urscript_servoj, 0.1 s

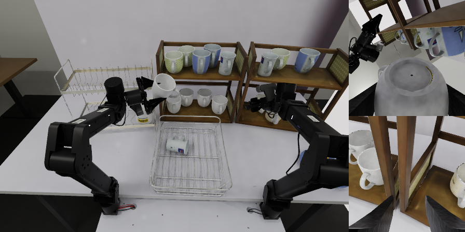R joints -8 72 56 -15 -19 -14, 391 -302 190, 85 22 -48, 27 -96 3, 38. L joints -5 75 49 29 64 -159, 323 119 290, 36 -93 4, 84 34 42, 73. Camera -322 50 704, 76 2 -65, 2 -100 0
servoj([-0.1472, 1.2509, 0.9809, -0.2643, -0.3363, -0.2399]) # right
rq_move(145) # right
servoj([-0.0959, 1.3022, 0.8566, 0.5099, 1.1092, -2.7703]) # left
rq_move(43) # left

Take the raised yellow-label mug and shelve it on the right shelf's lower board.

servoj([-0.0003, 1.2494, 1.0401, -0.2564, -0.4054, -0.2829]) # right
rq_move(144) # right
rq_move(160) # left
